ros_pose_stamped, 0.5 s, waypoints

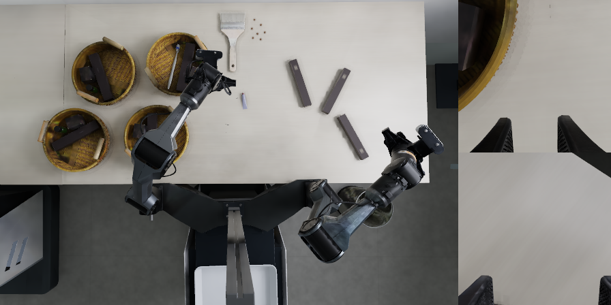R 156 -515 244, 36 -48 -80, -81 -59 -1, 56. L 393 64 125, 18 1 -98, -9 -100 -3, 24. Camera 110 2 1146, 4 1 -100, -3 -100 -1
right_pose: {position: {x: 0.1559, y: -0.5149, z: 0.2445}, orientation: {x: 0.845, y: -0.432, z: 0.283, w: 0.139}}
right_gripper: {position: 0.0561}
left_pose: {position: {x: 0.3931, y: 0.0645, z: 0.1253}, orientation: {x: -0.995, y: 0.046, z: -0.090, w: 0.010}}
left_gripper: {position: 0.0242}

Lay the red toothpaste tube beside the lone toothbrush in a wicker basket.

right_pose: {position: {x: 0.1724, y: -0.4293, z: 0.2685}, orientation: {x: 0.890, y: -0.296, z: 0.329, w: 0.107}}
right_gripper: {position: 0.0565}
left_pose: {position: {x: 0.3419, y: -0.0429, z: 0.0897}, orientation: {x: -0.996, y: -0.036, z: -0.055, w: -0.055}}
left_gripper: {position: 0.0246}
